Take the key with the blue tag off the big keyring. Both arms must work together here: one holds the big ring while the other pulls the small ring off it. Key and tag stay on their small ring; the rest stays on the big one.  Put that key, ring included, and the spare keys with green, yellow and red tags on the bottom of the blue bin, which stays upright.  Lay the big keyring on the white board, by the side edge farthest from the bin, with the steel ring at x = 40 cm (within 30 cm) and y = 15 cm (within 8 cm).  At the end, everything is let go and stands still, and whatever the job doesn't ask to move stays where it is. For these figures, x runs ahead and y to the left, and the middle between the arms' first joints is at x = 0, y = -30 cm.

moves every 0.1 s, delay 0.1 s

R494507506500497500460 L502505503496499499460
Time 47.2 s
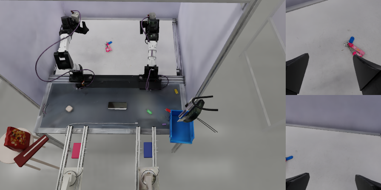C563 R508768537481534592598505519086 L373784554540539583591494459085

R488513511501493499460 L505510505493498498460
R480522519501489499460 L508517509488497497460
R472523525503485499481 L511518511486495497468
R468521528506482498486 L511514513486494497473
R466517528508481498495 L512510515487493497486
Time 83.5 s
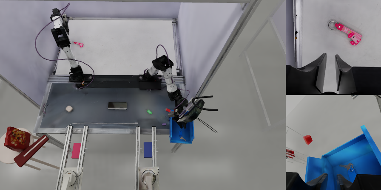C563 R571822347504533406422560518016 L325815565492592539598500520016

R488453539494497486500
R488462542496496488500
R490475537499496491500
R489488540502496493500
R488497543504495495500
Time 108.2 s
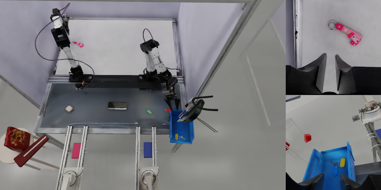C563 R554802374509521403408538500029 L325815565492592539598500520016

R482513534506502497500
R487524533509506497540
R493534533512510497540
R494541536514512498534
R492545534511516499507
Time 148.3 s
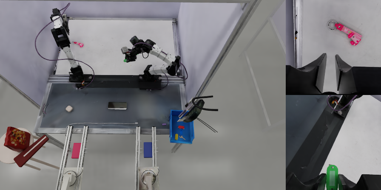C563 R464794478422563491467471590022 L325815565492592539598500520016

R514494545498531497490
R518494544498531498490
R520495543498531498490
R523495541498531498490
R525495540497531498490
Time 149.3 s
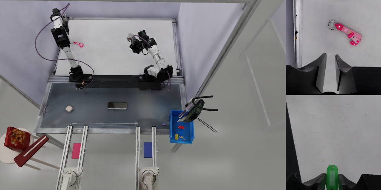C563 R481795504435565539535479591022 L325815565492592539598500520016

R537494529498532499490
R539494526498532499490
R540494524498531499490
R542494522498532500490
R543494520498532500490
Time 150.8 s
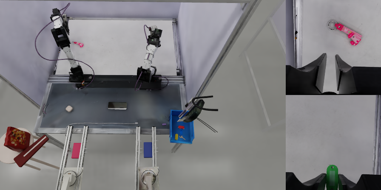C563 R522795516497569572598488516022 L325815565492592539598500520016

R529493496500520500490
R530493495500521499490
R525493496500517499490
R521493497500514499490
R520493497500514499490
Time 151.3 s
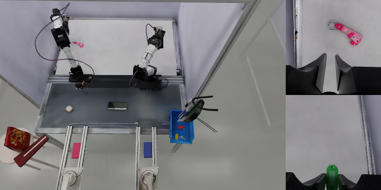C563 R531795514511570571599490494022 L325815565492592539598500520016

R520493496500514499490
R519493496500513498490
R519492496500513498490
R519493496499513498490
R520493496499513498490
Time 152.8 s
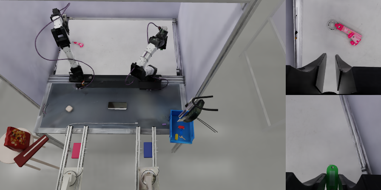C563 R539794511525570567596490475022 L325815565492592539598500520016

hold
hold
hold
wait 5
R505499498500503500490
R510499495500507500490
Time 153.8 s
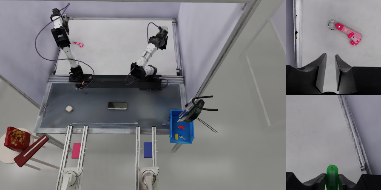C563 R539794511526570566596490473022 L325815565492592539598500520016

R520499488500515500490
R525500483500521501490
R529501479500525502490
R529501476500526502490
R527501474500527502490
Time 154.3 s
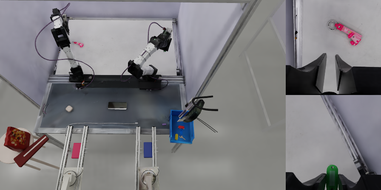C563 R547793505539570560588491453022 L325815565492592539598500520016

R526501473501527502490
R523500471501527502490
R522500469501527501490
R520500468501527501490
R518501468501527501490
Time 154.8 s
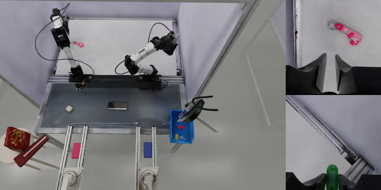C563 R556793495555571545569493428022 L325815565492592539598500520016

R516501466501527502490
R515501465501527501490
R513501464501527501490
R510501463501527501490
R508501463501527501490
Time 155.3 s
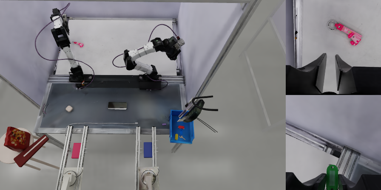C563 R563794481567571522536495407022 L325815565492592539598500520016

R506501462501527501490
R503500462501527500490
R501500462501527500490
R498501462501527500490
R497501462501527500490
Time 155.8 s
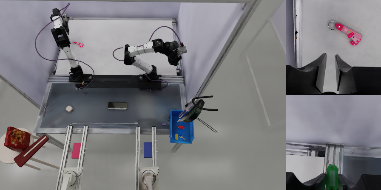C563 R565794466570571499501497400022 L325815565492592539598500520016

R494501462501528500490
R492501462501528500490
R489501463501528500490
R487501463501528500490
R486502464501527499490
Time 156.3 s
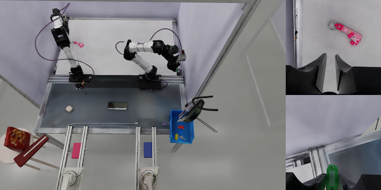C563 R563794451566571475466499406022 L325815565492592539598500520016

R485502464501527499490
R492504462499527496490
R499507459498526494490
R508510456496524491490
R513515453495523490490
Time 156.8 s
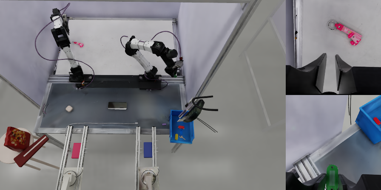C563 R559793437558568454437501423022 L325815565492592539598500520016

R513512463495517492490
R514510461493517490490
R513509458492518489490
R509509462493517490490
R507508458493518490490
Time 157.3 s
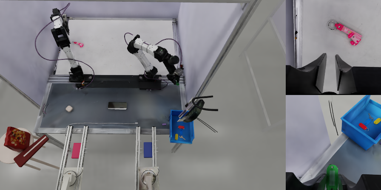C563 R563798423552559439421505438022 L325815565492592539598500520016

R507507455492518489490
R504508460493516490490
R502510458492517490490
R502507456491517488490
R501507460492516489490
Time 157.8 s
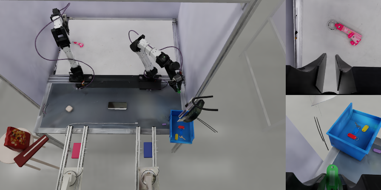C563 R565800410545551427413509452022 L325815565492592539598500520016

R498508457492517489490
R497506456491517488490
R495505459491516489490
R492507458490517489490
R491505458489517488490
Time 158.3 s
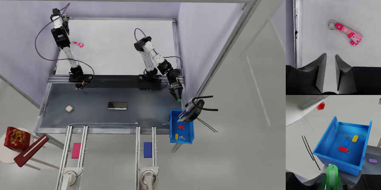C563 R564804393534539414406517470022 L325815565492592539598500520016

R490504460490516489490
R488505458490516489490
R487503458489516489490
R486504460489515489490
R492508460491513491490
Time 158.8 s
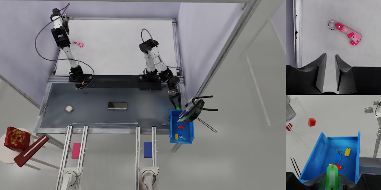C563 R562807377521528406404525486022 L325815565492592539598500520016

R499508460492510493490
R504508461493508494490
R511504460494506496490
R515500460494504496490
R515499466495503498490
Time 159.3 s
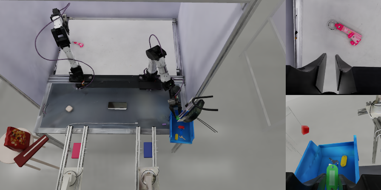C563 R563816362513524404404529494022 L325815565492592539598500520016

R514509469499503500490
R512518471501503502490
R509517476502503502490
R506527481505504504490
R503532484508505506490
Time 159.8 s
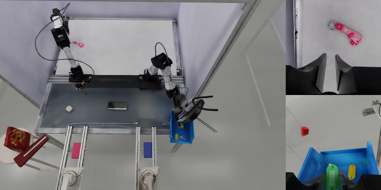C563 R570822350512525404404528495022 L325815565492592539598500520016

R501526488507505506490
R497534495512506509490
R494538502516506512490
R495532503514506511490
R493534508517506514490
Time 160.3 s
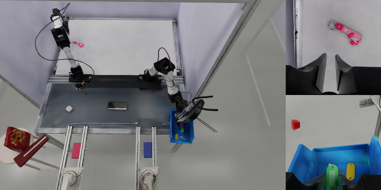C563 R571830345506534406402521502022 L325815565492592539598500520016

R490535513519506516490
R491529512516505514490
R491527515516505515490
R491527518516504516490
R491525518516504516490
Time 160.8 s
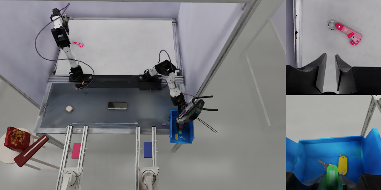C563 R568837345496549413401508509022 L325815565492592539598500520016

R493520516513503513490
R491519516512503513490
R491518516511503513490
R491518516511503513490
R492517516512503514490
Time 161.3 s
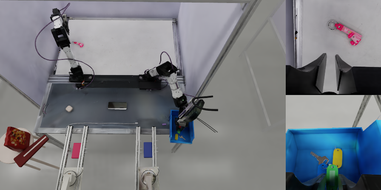C563 R567841347488558420401496512022 L325815565492592539598500520016

R492516516511502513490
R493512514508502510490
R493510514506502508490
R494508512504502507490
R496506510503501506490
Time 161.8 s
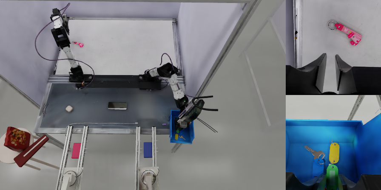C563 R565844349483564425402488512022 L325815565492592539598500520016

R497505509502501505490
R498505508502501505490
R498505507502501504490
R498504505501501503490
R498502503
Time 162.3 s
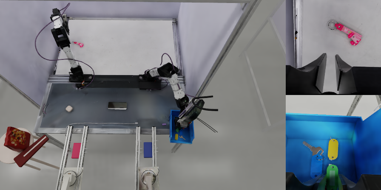C563 R565845351480565426402484512022 L325815565492592539598500520016

hold
hold
hold
hold
R500500500500500500514
R500499500500500500508
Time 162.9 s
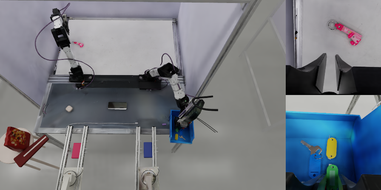C563 R564845351478564426402482513022 L325815565492592539598500520016

R500499500500500500507
hold
hold
hold
R501496499498499497500
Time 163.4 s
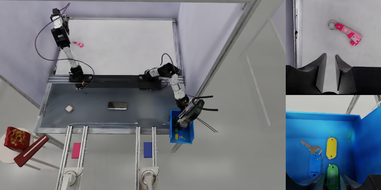C563 R564845351478564426402482513029 L325815565492592539598500520016

R502493497495499495500
R505486494490498489500
R507479491485497484500
R510466487481496480500
R514456483478494477500
R516448481475493476500
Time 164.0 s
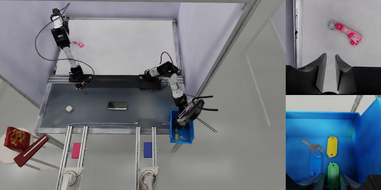C563 R565846352484559421401491513029 L325815565492592539598500520016

R514445482474493476500
R509439486474492477500
R507434490474491478500
R502428499475491480500
R498425507477492483500
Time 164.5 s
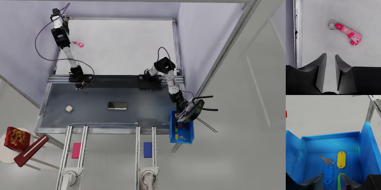C563 R568833350500541409401515507029 L325815565492592539598500520016

R492429518480493486500
R486435527483494489500
R482448532487495491500
R479460534491496493500
R482470530493497495500
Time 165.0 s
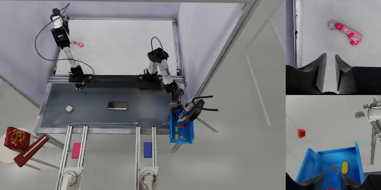C563 R563813359508523403404529500029 L325815565492592539598500520016

R481480532495497496500
R479487534498497497500
R478493535499497498500
R485495525500497498500
R488498521
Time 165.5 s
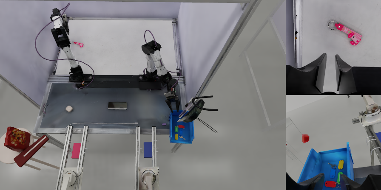C563 R555805371508517402406533498029 L325815565492592539598500520016

R489503518
R488506520502498500500
R490503518
R492502515
R493504512
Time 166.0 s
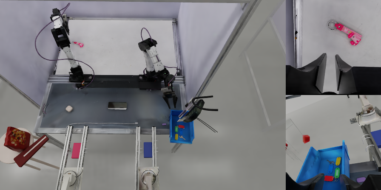C563 R551803378508517402406534498029 L325815565492592539598500520016

R494505511
R494504511
R495503511
R495503510
R497504507
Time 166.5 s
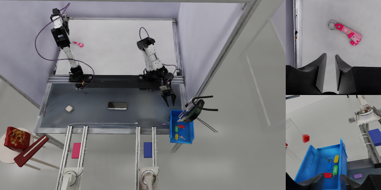C563 R549803381508517402406534498029 L325815565492592539598500520016

R498505505
R499505503
R500504503
R500503503
R500503502
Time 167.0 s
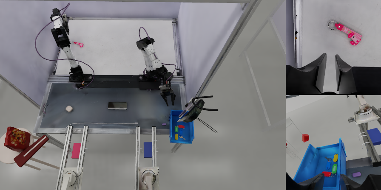C563 R548804382508518402406533498029 L325815565492592539598500520016

R500502502
hold
R501498500
R501497499
R501497499
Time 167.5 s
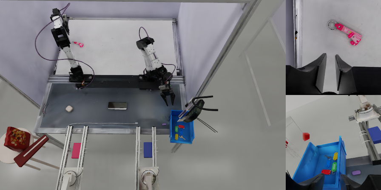C563 R548805383510519402406534497029 L325815565492592539598500520016

R501498499
R500498499
R500498499
hold
hold
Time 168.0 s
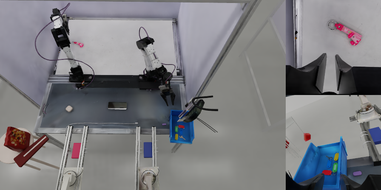C563 R548804383511518402406534496029 L325815565492592539598500520016

hold
hold
hold
hold
hold
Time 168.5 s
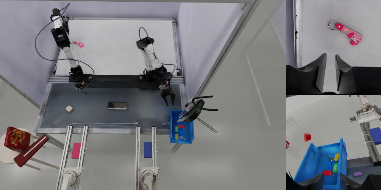C563 R548804383511518402406534496029 L325815565492592539598500520016

hold
hold
hold
hold
hold
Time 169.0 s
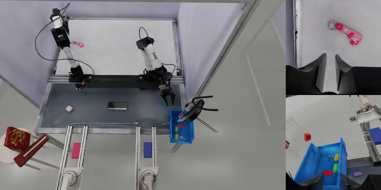C563 R548804383511518402406534496029 L325815565492592539598500520016

hold
hold
hold
hold
hold
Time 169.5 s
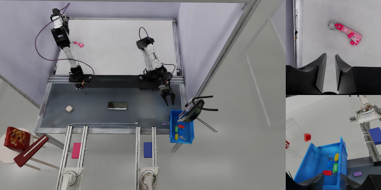C563 R548804383511518402406534496029 L325815565492592539598500520016

done
